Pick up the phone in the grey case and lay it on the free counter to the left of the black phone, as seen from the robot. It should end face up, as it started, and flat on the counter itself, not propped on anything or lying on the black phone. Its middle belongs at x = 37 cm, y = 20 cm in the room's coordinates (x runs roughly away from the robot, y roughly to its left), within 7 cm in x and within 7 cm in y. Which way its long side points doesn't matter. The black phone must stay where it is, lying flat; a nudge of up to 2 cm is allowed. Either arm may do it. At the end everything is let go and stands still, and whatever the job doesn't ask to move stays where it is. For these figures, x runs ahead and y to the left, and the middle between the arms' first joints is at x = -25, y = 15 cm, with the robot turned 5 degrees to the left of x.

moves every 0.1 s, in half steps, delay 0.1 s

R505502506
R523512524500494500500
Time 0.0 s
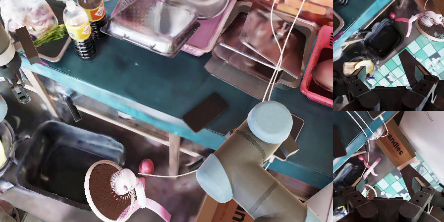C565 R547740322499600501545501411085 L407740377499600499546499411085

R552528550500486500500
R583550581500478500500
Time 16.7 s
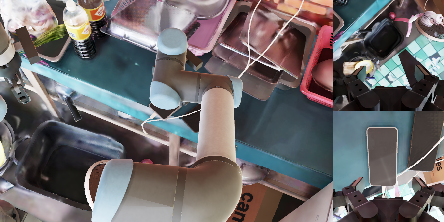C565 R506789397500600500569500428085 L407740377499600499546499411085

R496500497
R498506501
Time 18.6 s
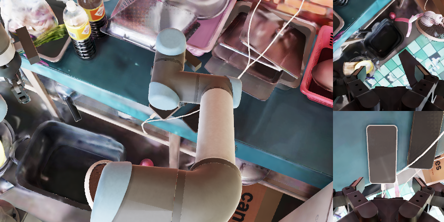C565 R505789396500600500569500428085 L407740377499600499546499411085

hold
hold
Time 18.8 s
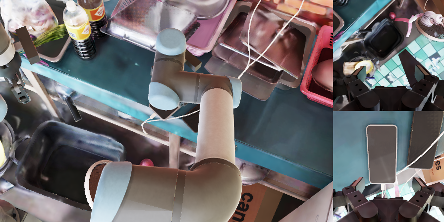C565 R505789396500600500569500428085 L407740377499600499546499411085

done
